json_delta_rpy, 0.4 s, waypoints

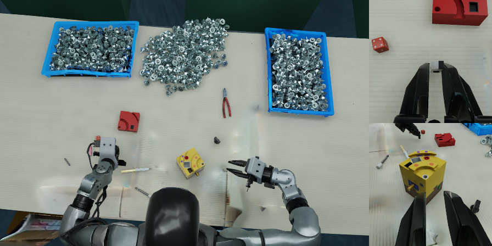R 237 -152 150, 24 91 -34, 97 -25 0, 17. L 294 253 36, 70 0 -71, -1 -100 -1, 12. Camera 42 -8 1158, 31 1 -95, 7 -100 1

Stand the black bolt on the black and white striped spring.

{"right": {"rotation": {"roll": 0.0, "pitch": 0.0, "yaw": 0.1}, "grip": 0.20}, "left": {"position": {"x": -38.4, "y": -135.1, "z": 78.8}, "rotation": {"roll": -2.2, "pitch": -4.8, "yaw": -25.7}, "grip": 0.00}}
